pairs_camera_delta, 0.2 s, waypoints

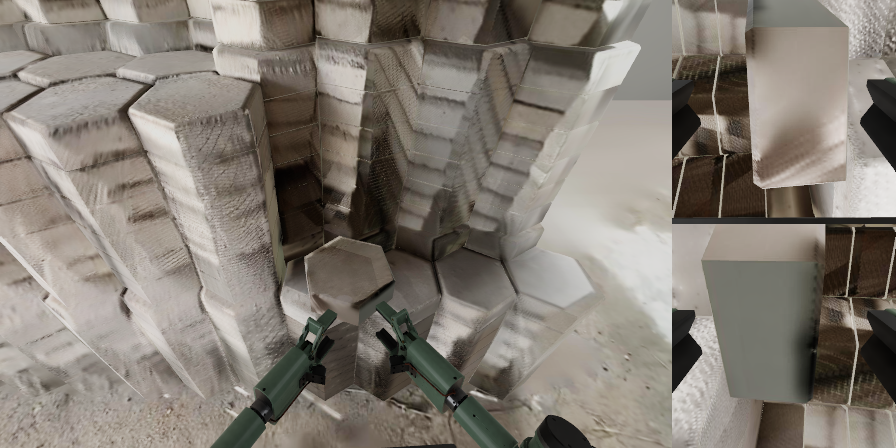R 92 200 674, -54 -46 70, -7 -81 -58, 74. L -9 211 658, 56 -46 69, -6 81 59, 74. Base. Head -4 42. Camera 1164, 0 -75 -66

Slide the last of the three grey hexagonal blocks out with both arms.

R: position x=-1 y=+3 z=+2 rotation rx=-0.1 ry=-0.1 rz=-0.1 grip=+1 | L: position x=-1 y=+1 z=+2 grip=+1 | base forward=+0 left=+0 turn_left=+0.0 | head pan=+0.1 tilt=-0.1
